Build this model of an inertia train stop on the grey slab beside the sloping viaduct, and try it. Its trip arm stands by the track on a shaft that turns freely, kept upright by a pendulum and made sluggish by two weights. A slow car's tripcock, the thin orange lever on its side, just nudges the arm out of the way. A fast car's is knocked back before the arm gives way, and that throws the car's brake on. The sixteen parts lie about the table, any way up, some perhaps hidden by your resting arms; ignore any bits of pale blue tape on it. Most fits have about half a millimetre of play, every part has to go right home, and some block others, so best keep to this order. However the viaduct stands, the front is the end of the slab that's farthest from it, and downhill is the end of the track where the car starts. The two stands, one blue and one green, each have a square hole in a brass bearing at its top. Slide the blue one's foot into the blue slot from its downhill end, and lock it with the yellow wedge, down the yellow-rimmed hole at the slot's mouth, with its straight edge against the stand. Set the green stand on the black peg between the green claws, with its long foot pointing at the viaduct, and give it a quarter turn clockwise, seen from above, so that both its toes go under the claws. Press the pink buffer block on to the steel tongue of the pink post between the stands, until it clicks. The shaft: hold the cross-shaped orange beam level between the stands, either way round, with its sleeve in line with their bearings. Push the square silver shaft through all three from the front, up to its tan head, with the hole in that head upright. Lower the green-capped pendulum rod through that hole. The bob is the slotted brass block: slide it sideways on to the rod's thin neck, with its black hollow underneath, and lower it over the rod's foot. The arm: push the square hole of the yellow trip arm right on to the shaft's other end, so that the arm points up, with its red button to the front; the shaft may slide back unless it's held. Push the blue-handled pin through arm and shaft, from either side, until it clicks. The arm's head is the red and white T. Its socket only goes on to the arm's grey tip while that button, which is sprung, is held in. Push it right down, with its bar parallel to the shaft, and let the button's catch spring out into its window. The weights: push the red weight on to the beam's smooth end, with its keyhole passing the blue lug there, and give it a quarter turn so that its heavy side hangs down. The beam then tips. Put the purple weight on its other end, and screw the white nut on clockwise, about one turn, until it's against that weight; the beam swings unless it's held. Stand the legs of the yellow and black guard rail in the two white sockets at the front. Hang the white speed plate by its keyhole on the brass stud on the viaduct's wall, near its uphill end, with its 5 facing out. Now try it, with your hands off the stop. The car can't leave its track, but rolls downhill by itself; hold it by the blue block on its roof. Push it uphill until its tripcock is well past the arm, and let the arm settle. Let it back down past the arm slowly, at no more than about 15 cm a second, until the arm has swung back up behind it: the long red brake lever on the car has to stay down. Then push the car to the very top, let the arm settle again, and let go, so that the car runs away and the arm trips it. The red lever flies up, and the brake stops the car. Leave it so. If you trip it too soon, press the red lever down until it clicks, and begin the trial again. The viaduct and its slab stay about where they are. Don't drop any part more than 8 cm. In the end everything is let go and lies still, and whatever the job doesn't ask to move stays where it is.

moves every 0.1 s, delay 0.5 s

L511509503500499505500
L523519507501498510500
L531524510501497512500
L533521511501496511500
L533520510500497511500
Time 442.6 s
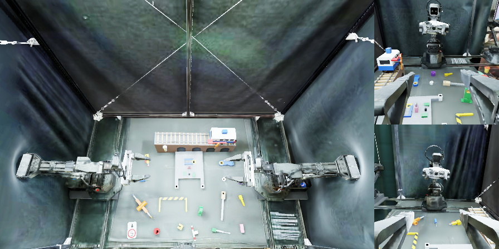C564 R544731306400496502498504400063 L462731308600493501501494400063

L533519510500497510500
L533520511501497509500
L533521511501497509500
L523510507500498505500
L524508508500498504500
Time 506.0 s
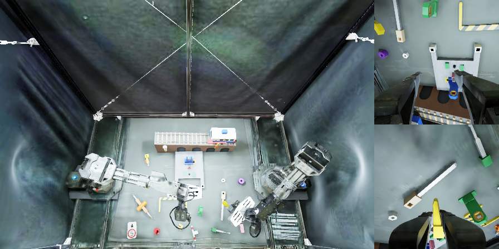C564 R552784269460590516571519568009 L507756283529596504404529505044

R480486485503493508492 L502483469494502495500
R480486484503493508492 L501485469494502496500
R477484481504492510492 L502485466493502496500
R474481478505490511492 L502484459491503495500
R480485482503492508492 L502490468493502496500
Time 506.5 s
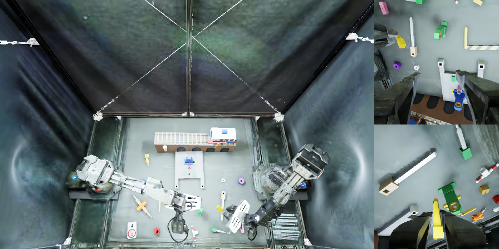C564 R544779264447583517559522577009 L508749269536593495407536505049

R480483481503492509492 L505496467494502497500
R477481478504491510492 L509498464494502498500
R475478474505490512492 L510499457493503498500
R473476472506490513492 L507500469495502498500
R474475472506490513492 L504501484497500499500
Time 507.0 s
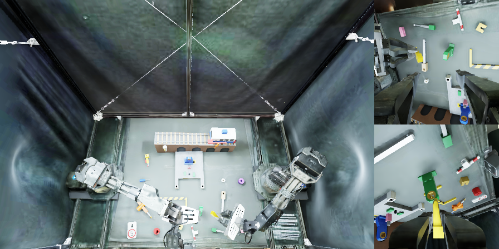C564 R537775258437576516549523584009 L507742256541590486409542506049

R476476473505490512492 L504501494
R484482482502494508492 L505501497
R487484484502495507492 L505502498
R488483485502495508492 L504502499
R488483484502496508492 L504502499
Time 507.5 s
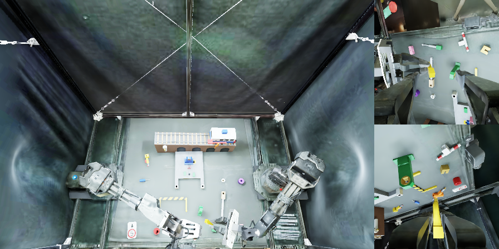C564 R528768249424564512533522592009 L509741241543587477411546506049

R489484485501496507492 L504502498
R491486488501497506492 L504502499
R492486490501497505492 L504502499
R492487489501497505492 L504502499
R492487490501497504492 L504502499
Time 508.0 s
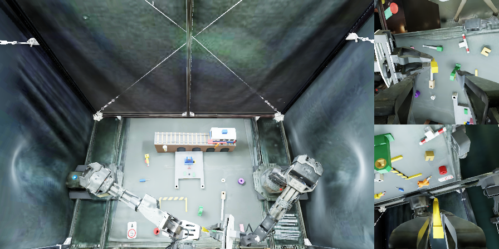C564 R523763243417556509523520595009 L509740240544587477411546506049

R492487490501498505492 L504502499
R493488492500498504492 L503500498
R495490493500498503492 L502500499
R496492495
R497492496
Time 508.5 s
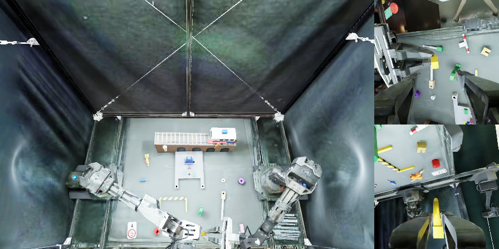C564 R520760240414550506518519597009 L509740240544587477411546506049

R497492496
R497492496
R497493496
R497493496
R497492496
R497492496
R497493496
R497493496
R497493496
R497493496
R497493496
R498494497
R498496498
R499498498
R499498499
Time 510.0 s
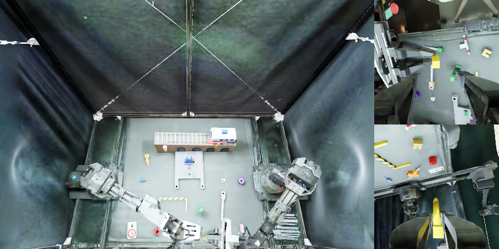C564 R519758238412548505516518597009 L510741240544587476411546505049

hold
R500498499
hold
hold
hold
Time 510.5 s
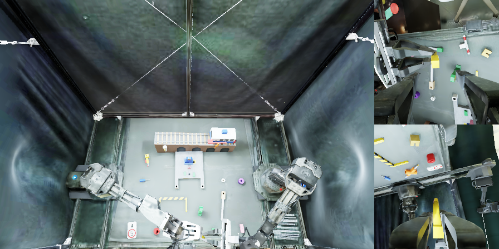C564 R518757237412547504515519597009 L510741240544587476411546505049

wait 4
L505508498499500500500
L509512497497500501500
L510514498
L508515498
L505512497
L504512496
L503511496
L501511497
L501509497
L501510497
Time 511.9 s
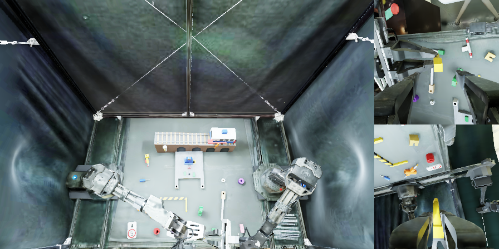C564 R518757237412547504515519597009 L513745239544586474411546502049

L501512497
L500509498
L499507498
L498507499
L498506499
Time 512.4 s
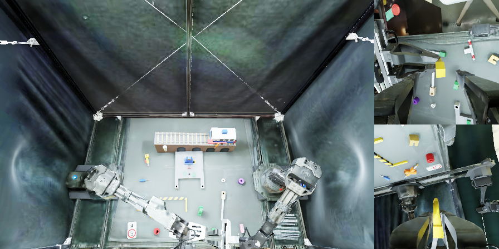C564 R518757237412547504515519597009 L515747238544586474411546502049

L498505499
L497505499
L498505499
L498505499
L498505500
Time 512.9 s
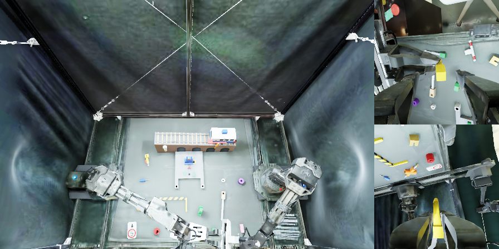C564 R518757237412547504515519597009 L516749238544586474411546502049

L498505499
L498505500
L498505499
L497505499
L498505499
L497507499
L496508499
L496507499
L496504499
L496502498
L496501498
L496500498
L496500498
L496500498
L496500498
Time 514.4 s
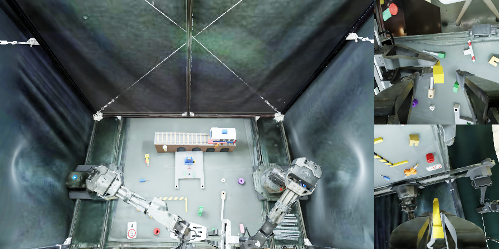C564 R518757237412547504515519597009 L516751238544586474411546502049

L496500498
L496500498
L496500498
L497499499
L497499499
L498498498
L499497499
L499496499
L499496499
L498495498
